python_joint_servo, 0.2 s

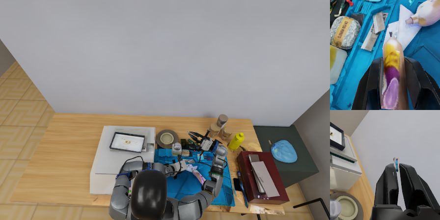R joints -40 -41 -15 25 31 -23 76, 342 -175 273, 46 87 15, 61 -44 66, 7. L joints -74 15 -76 -2 -73 47 29, 252 -146 44, 40 -63 -67, -92 -32 -24, 24. Camera -118 -22 1035, 63 -2 -78, 0 -100 3
right.servo_j([-0.700, -0.721, -0.270, 0.431, 0.543, -0.401, 1.319])
right.gripper.move(0.007)
left.servo_j([-1.288, 0.256, -1.329, -0.030, -1.266, 0.827, 0.510])
left.gripper.move(0.024)

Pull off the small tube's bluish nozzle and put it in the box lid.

right.gripper.move(0.000)
left.servo_j([-1.273, 0.222, -1.371, 0.051, -1.207, 0.771, 0.457])
left.gripper.move(0.000)
